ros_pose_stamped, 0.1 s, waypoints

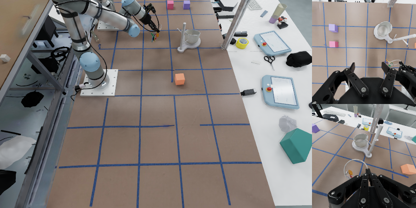R 443 -25 194, 64 6 -77, 26 -95 14, 4. L 506 257 391, 12 -1 -99, 4 -100 2, 88. Camera 424 -1117 998, 0 49 -87, 100 -1 -1
right_pose: {position: {x: 0.4425, y: -0.0253, z: 0.1943}, orientation: {x: 0.929, y: 0.150, z: 0.339, w: 0.023}}
right_gripper: {position: 0.0045}
left_pose: {position: {x: 0.5060, y: 0.2570, z: 0.3910}, orientation: {x: 0.998, y: 0.019, z: 0.059, w: 0.007}}
left_gripper: {position: 0.0876}

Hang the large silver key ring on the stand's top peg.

right_pose: {position: {x: 0.5121, y: -0.0563, z: 0.2202}, orientation: {x: 0.838, y: 0.284, z: 0.452, w: 0.111}}
right_gripper: {position: 0.0004}
